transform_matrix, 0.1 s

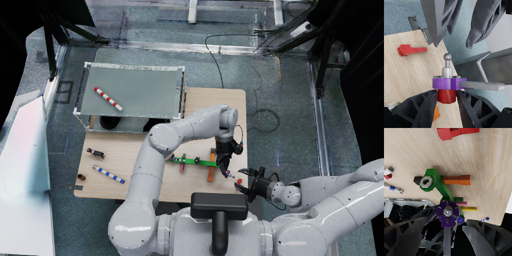R 249 -122 140, 39 71 -58, -91 38 -15, 48. L 278 -69 113, -67 -10 -74, -70 39 59, 21. Camera -23 53 1304, 38 2 -92, 5 -100 0
right matrix: -0.113 -0.913 0.391 0.249 -0.592 0.378 0.711 -0.122 -0.798 -0.152 -0.584 0.140; gripper: 0.048
left matrix: -0.233 -0.705 -0.670 0.278 -0.914 0.393 -0.095 -0.069 0.331 0.590 -0.736 0.113; gripper: 0.021

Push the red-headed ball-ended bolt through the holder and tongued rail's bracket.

right matrix: -0.114 -0.915 0.388 0.247 -0.591 0.376 0.714 -0.121 -0.799 -0.148 -0.583 0.140; gripper: 0.049
left matrix: -0.215 -0.735 -0.643 0.285 -0.923 0.367 -0.111 -0.062 0.318 0.570 -0.757 0.113; gripper: 0.009
